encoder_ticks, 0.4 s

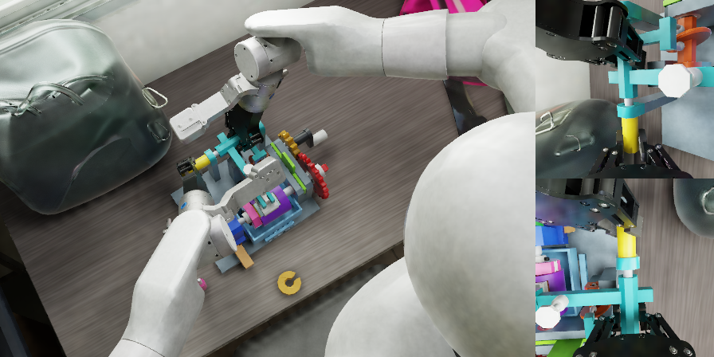R joints 70 14 -95 -64 24 37 52, 461 15 119, -1 27 -96, 100 5 0, 20. L joints -25 43 64 -104 20 41 -18, 452 108 119, 67 -24 -70, -73 -4 -68, 17. Camera 52 198 1220, 27 -16 -95, -51 -86 0
2841,2207,970,1325,2316,2474,2640,20,1759,2541,2781,864,2280,2512,1839,17

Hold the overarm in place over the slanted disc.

2840,2207,971,1325,2315,2474,2640,35,1758,2541,2782,864,2281,2513,1839,32
